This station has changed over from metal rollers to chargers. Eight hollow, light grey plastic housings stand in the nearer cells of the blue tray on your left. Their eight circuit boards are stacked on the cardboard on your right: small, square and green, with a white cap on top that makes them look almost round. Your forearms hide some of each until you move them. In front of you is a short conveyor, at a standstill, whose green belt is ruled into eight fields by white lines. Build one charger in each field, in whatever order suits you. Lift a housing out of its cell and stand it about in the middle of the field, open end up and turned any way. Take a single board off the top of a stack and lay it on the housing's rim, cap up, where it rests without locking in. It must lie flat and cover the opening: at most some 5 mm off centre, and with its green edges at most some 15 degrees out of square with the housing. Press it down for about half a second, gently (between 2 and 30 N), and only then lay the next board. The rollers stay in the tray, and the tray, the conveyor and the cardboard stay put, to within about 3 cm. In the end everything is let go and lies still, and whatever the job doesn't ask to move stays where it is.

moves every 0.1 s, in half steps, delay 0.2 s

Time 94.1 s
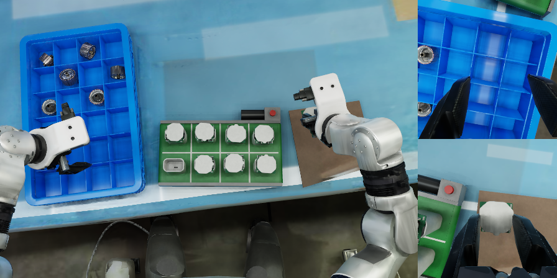C579 R545693297486591540595501531033e564652243 L435685279539591516535502406060e419636227

R387494449496430499490e487468515
R384508446496430499504
R377518445494430500500
R382512452499430499490
R386510456500432500490
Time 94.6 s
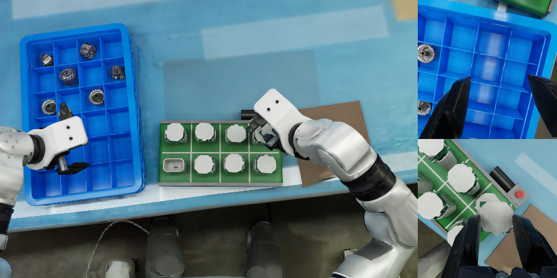C579 R522687287469592525565502576033e561644246 L435684279539591517536502407060e419636227

R388510457500432500504
R392510458500436500500
R399510462501438499490
R422510472500454500490
R444508484501466501490
